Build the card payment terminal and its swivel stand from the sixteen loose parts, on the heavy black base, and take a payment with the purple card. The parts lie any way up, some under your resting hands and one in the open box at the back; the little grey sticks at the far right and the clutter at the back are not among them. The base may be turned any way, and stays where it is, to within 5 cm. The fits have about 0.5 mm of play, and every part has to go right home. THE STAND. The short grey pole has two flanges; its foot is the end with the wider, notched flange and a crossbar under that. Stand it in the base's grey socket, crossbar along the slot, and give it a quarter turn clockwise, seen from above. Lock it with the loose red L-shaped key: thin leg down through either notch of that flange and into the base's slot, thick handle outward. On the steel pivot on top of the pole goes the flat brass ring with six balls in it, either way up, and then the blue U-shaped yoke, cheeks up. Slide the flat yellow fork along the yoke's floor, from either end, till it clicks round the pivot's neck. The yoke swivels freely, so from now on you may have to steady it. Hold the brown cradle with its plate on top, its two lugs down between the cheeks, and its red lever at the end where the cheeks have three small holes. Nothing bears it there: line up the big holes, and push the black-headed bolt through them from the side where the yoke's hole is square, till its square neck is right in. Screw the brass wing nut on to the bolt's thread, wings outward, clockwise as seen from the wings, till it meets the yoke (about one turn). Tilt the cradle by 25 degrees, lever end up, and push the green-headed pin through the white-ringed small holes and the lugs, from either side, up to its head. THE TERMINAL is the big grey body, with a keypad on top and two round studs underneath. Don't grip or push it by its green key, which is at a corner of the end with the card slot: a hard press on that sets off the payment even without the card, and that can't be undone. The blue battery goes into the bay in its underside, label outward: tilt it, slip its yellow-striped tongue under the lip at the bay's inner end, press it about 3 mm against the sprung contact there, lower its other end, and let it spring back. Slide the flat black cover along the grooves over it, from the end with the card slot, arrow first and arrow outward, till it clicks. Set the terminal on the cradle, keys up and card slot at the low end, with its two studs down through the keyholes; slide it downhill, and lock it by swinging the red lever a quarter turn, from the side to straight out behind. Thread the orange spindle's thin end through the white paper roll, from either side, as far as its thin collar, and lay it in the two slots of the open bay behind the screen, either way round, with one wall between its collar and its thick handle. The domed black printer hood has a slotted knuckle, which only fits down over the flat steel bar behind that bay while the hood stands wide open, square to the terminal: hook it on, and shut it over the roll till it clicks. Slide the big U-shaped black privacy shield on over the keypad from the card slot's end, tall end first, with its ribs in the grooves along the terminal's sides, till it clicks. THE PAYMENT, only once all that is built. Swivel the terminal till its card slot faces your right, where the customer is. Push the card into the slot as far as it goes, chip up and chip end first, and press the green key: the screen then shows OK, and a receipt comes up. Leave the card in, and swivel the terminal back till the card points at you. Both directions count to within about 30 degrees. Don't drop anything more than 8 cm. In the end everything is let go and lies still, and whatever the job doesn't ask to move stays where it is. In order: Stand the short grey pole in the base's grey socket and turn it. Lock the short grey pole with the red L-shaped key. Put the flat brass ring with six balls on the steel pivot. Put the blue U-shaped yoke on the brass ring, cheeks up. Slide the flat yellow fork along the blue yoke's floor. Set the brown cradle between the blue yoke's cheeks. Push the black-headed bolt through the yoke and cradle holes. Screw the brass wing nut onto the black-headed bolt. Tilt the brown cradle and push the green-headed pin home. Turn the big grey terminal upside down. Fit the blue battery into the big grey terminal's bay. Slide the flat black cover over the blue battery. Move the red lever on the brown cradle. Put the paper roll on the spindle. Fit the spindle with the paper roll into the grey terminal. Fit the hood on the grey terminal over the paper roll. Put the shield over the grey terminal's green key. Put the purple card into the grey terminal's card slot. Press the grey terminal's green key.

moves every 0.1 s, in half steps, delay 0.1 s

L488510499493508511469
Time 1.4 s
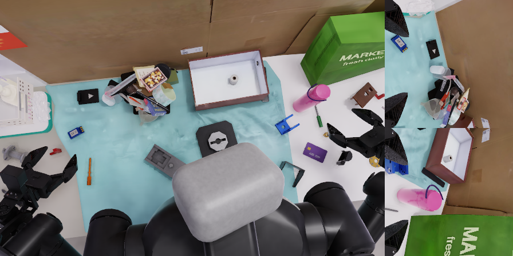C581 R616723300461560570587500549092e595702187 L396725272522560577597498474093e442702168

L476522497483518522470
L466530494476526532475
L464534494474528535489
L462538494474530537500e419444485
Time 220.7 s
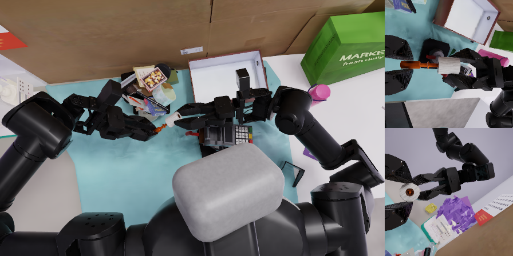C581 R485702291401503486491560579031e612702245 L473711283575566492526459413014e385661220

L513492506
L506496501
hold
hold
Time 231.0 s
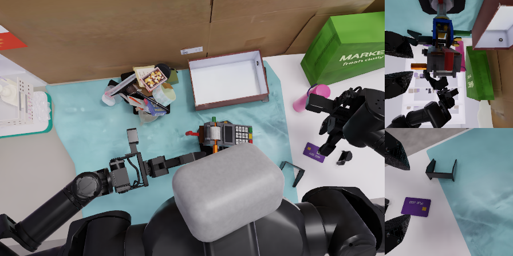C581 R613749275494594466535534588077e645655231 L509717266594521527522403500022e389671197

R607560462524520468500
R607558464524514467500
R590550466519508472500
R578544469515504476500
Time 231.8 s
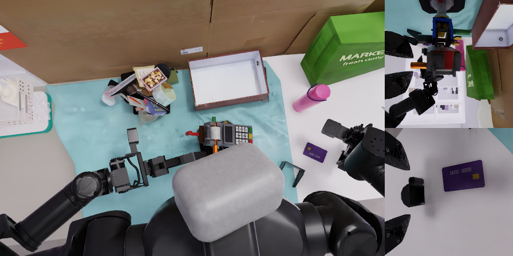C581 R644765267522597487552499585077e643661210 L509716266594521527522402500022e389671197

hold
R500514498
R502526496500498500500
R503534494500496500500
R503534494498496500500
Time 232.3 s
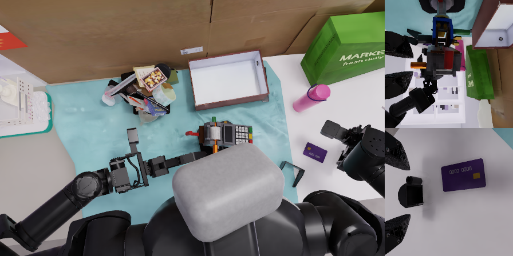C581 R644768267522597487551499586077e642662210 L509716266594521527522402500022e389671197

R503534494498496500500
R502532496
R500520496500498500460
R498508498500498500460
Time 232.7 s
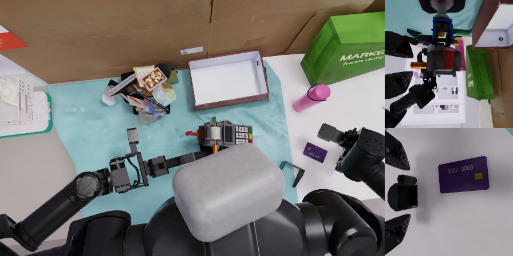C581 R645774266523596487550500587074e642664212 L509716266594521527522402500022e389671197

R498502502500498500460
R498502502500500500460
R498502500500500500460
R498502500500498500460
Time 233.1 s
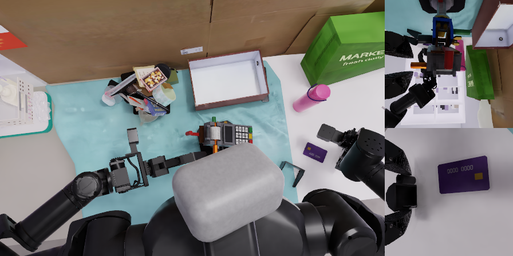C581 R645774266523596487549500587060e642663212 L509716266594521527522402500022e389671197

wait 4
R496466502502500502490
R494432503502500504490
R467410528508508521490
R438410545514516536490
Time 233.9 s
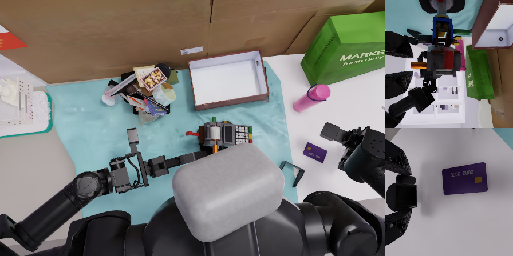C581 R643766266519597487550502586060e642661208 L509716266594521527522402500022e389671197

R429410560519520542490
R424416566521520547490
R424420570523520547490
R424422568521520547490
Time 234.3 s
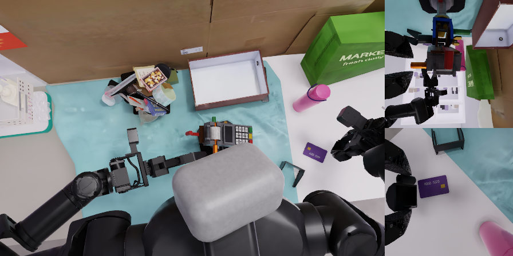C581 R627750275486599497560511579060e638665200 L509716266594521527522402500022e389671197

R422424566521520547490 L508470515493496495540
R426426566521520547490 L517438528485492492540
R424430564519522546490 L527408545481488488538
R424430564519522546490 L534394556478486485520
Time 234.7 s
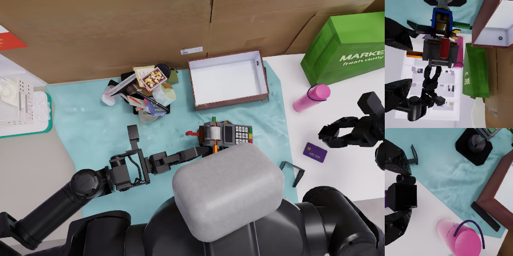C581 R611736287455588513565523573060e633676199 L511709270594520529518402510055e390673198

R422430562521520549490 L542396571472484481509
R422432562521520549490 L547402578468482478500
R422434562519520548490 L553414585465478476500
R421436561519520548490 L557422585463478474500
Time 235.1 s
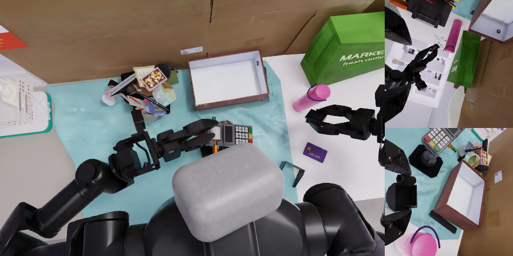C581 R595722299431566531565537567061e624690202 L519690285591516537503406534069e397686203

R421436561519520548490 L557442579463480474500e611612551
R419436559519520548490 L556454575465482476500e619596552
R417436559519518548490 L544472559472486481500
R417438557519518548490 L531482544482488484500
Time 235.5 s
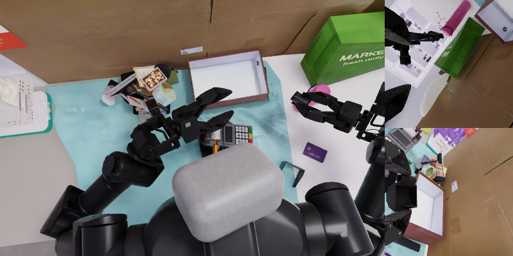C581 R579711310420535548560551562061e607705208 L529681301588513547482419556069e417706213

R419440557519520548490 L529500550478488485500
R419440557519520548490 L536508558472486485500
R417444555519518548490e418514481 L546530572466482480500e602534528
R417446555520518551490e477492441 L553550579462480478500e608530520
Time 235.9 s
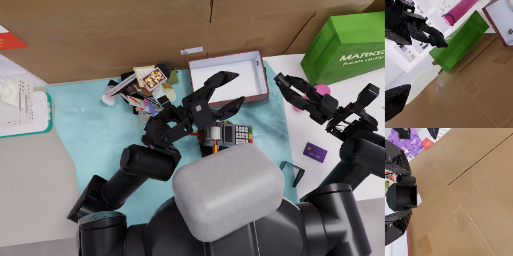C581 R563699322422500562550561562061e584715213 L535681312584512553467433567069e432712219

R431472544513518548490 L544566569464482480500
R432490532505512541490 L536566554472486485500
R458494515503504523490e498496482 L519544530485492492500
R480502502499498506490e509496493 L507520509494498497500e504500504
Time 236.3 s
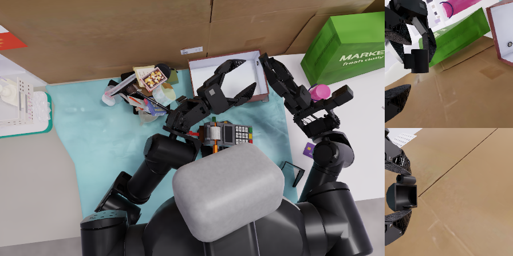C581 R551691331434472569538567564060e579714205 L543692324579514560452453574069e447716222

R498504500 L498504500e491498505
L498504500
L498504500
hold
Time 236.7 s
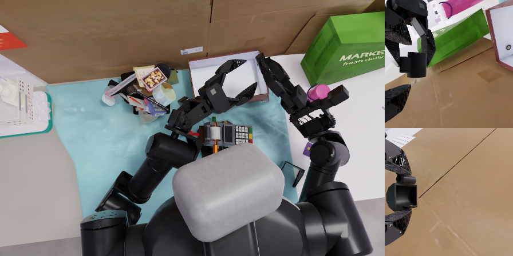C581 R550692332434471569537567564060e580714205 L544694325579514560451455575069e448716222

hold
L509504509
L520506518
L528506523
L530506524
L530506522500500502500e506492537
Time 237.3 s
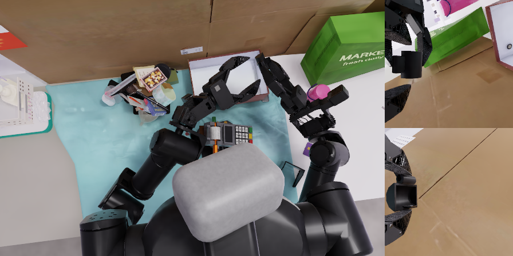C581 R550692331433471569537567564060e580714205 L548695328579514560451455575069e450716225

L530506522e502492538
L519504512502500502460
L507504505500500500460
L502500500500500500460
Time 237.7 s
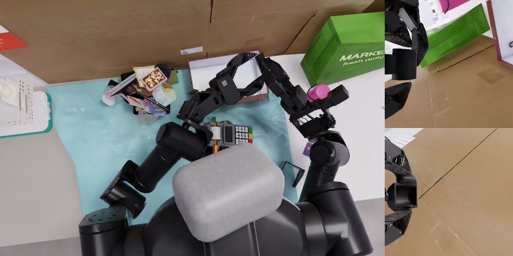C581 R550692331433471569537567564060e580714205 L552696332578515560451454574058e451715230

L502500500500500500460
L502498500500500500460
L502498500500500500460
hold
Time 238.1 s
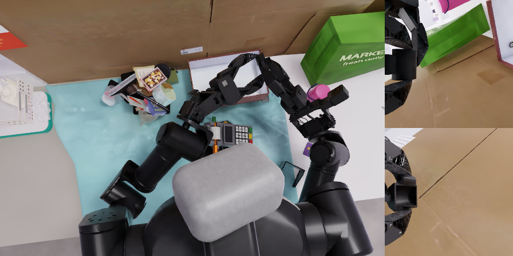C581 R550692332434471569537567564060e581714205 L552696332578515560451454575054e451715230

hold
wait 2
R500500500500500500514
R500500500500500500513
R500500500500500500511
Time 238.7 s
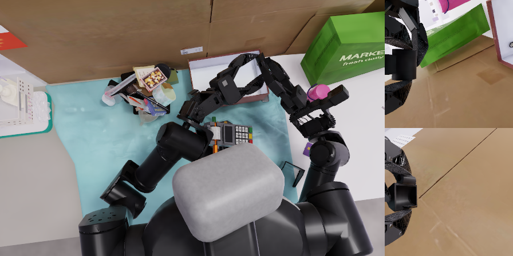C581 R550692332434471569537567564064e581714205 L552696332578515560451454575054e451715230

R500500500500500500505
hold
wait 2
R523510474
R548520451
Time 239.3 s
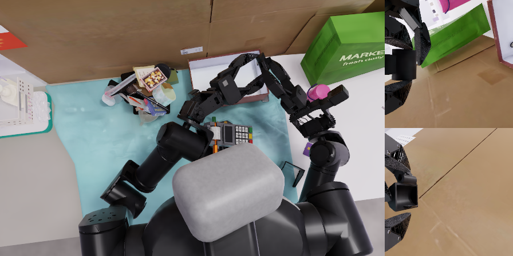C581 R550692331433471569537567564072e581713203 L552696332578515560451454575054e451715230

R547532437506500485500
R530534431514498469500e566454429
R504532432521496458500e574448432 L471492487516500504490
R481534433522492452500 L442484475531498508490e425496465
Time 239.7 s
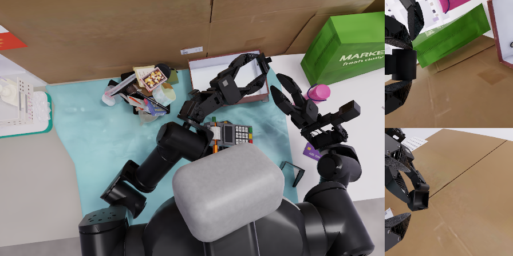C581 R557696318429475566545556570072e588707193 L551695331578514560452452573054e449715229

R473530437522490452500 L420484463543498513490
R477524439522492452500e544450453 L412480456549498516490
R480522443521494454500e551444456 L416486456549498516490
R480526443519492458500 L424492457549498514490
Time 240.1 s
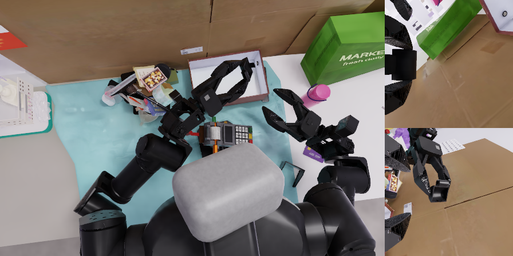C581 R553701306420491559555525579072e597698183 L536690324577500564455428553054e432712221

R485520456514494467500 L436496458549496514490e431470448
R488514468511496475500e529462479 L442502461549496516490e443470455
R488514464515496472500e535454476 L448502462549498516490
R485520454518494464500 L450504464549496516490
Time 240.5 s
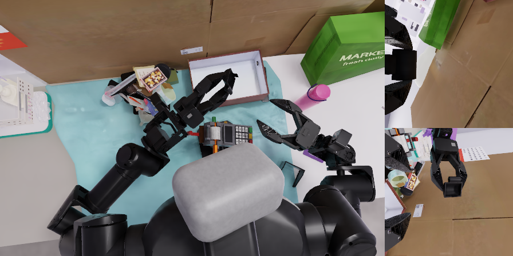C581 R550704298417503556556503583072e602690176 L524686316576483563462410521054e417706212

R484522450519494460500 L456506463549496516490
R484520448521494458500 L462508461547498515490
R489514458516494466500e519446472 L466508466547498513490
R491510469511496475500e528450483 L468508466549498514490
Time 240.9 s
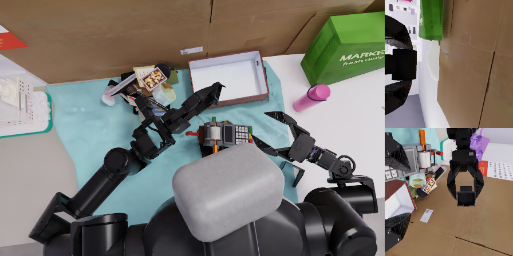C581 R546708289418519553549476584072e603681170 L516686308577468555471405486054e409700208

R490514465513494471500 L472510467549498516490
R489518458518494466500 L474510467549496514490e500498480
R489516456520496464500 L478510467549496514490e508506481
R489516456518496464500e500430468 L481510470549496514490
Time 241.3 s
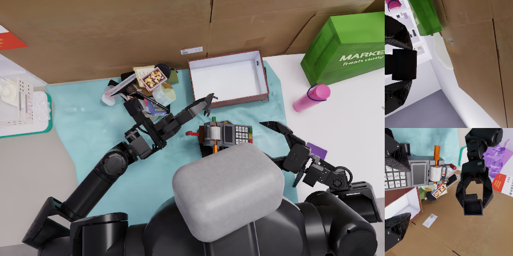C581 R544711281421531553538457582072e605672165 L511687300580458542481415451054e407698206

R493508473510498479500e523442489 L485510470549496512490
R496502485501496494500 L489512471549496512490
L495516469549496512490
L499516470549496512490
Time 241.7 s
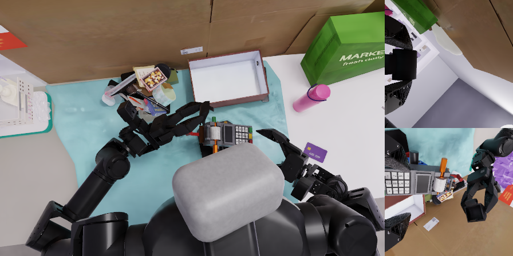C581 R543713277424537554531448580072e607664162 L508688294584453527490438422054e409700204

Re519484506 L509520471547496511490
Re523482509 L515522472549496512490
L525526473549498512490e548534501
L533530476549498512490e554536504
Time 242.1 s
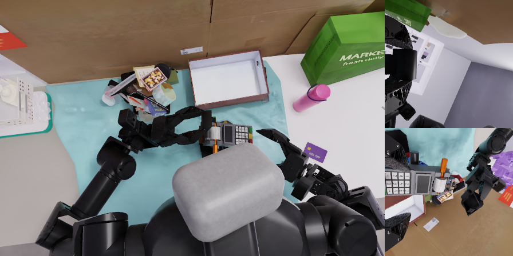C581 R543713277424538553530448580072e609663163 L511693286588454511496469405054e414704205

L532526482545496509490
L532526484539496509490
L519514492522498504490
Re512490503 L506504499
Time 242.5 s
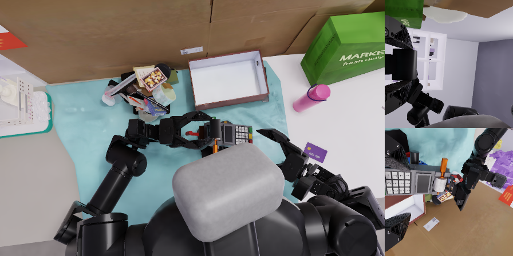C581 R543713277424537554531448580072e609663163 L517698282591459500499499400054e422709206

Re510490503
hold
hold
hold
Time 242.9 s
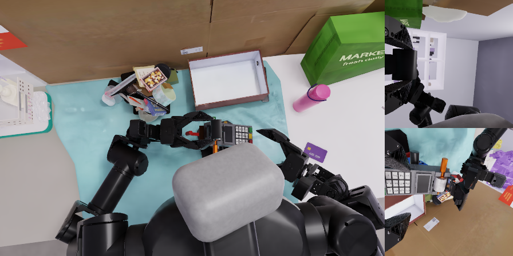C581 R543713277424537554531448580072e611662164 L517698282591459499499500400054e423709207

Le478488516
Le456476533
Le447468544
L502504498e448466548
Le447460554
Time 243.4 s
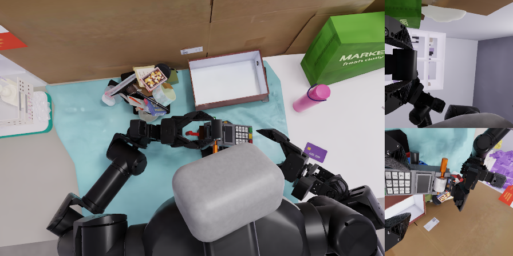C581 R543713277424537554531448580072e611662164 L517698282591459499499501400054e417706212

L496504502e447454560
L494506501e448450565
L492506503e454448569
L489506505e459444574
